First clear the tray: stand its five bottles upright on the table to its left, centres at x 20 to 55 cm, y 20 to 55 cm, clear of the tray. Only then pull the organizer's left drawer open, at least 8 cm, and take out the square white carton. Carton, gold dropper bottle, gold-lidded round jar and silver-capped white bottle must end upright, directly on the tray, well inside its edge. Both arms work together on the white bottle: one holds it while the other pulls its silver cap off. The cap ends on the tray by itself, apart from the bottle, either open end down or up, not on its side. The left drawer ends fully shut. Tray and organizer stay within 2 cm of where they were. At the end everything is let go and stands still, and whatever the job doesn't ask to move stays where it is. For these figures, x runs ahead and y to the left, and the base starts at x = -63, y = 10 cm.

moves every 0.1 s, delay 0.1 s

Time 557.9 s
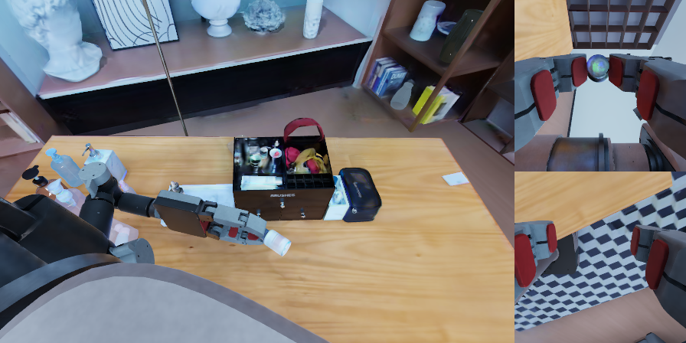C552 R634627256501600497587498451104e641573227 L502639313597500476499400497025e419621284 E527552

hold
hold
hold
hold
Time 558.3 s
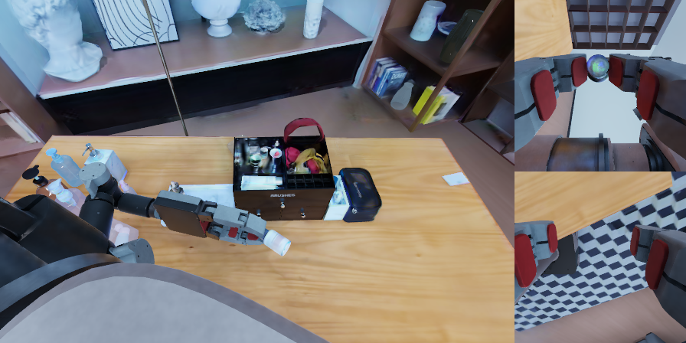C552 R634627256501600497587498451105e641573227 L502639313597500476499400497025e419621284 E527552

hold
hold
hold
hold
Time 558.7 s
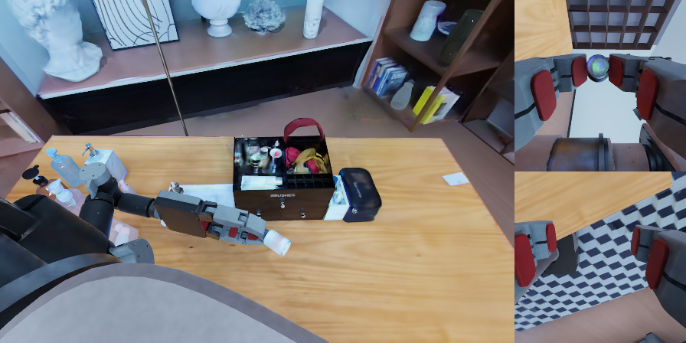C552 R634627256501600497587498451106e641573227 L502639313597500476499400497025e419621284 E527552

hold
hold
hold
hold
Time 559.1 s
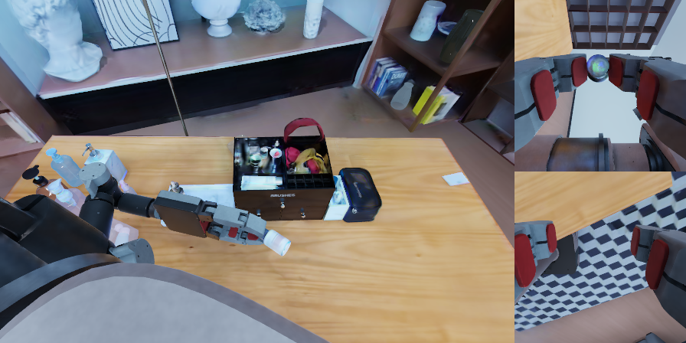C552 R634627256501600497587498451105e641573227 L502639313597500476499400497025e419621284 E527552

hold
hold
R496503501500500501500e500502500
R485509503500501504500e498507499
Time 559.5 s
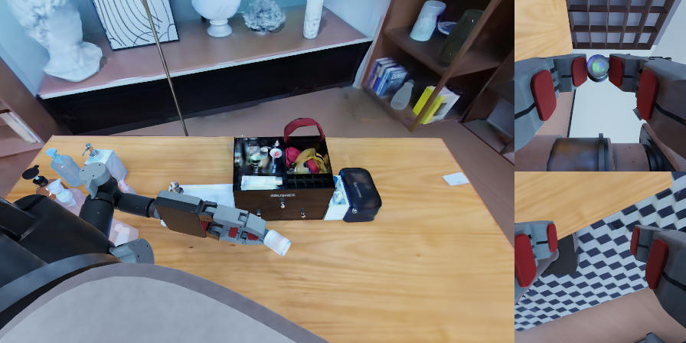C552 R634627256500600497587498451105e641574227 L502639313597500476499400497025e419621284 E527552

R471517505499503509500e497513498
R455524507498504513500e495519497
R441528507498506517500e493524495
R429529507497509520500e490530492
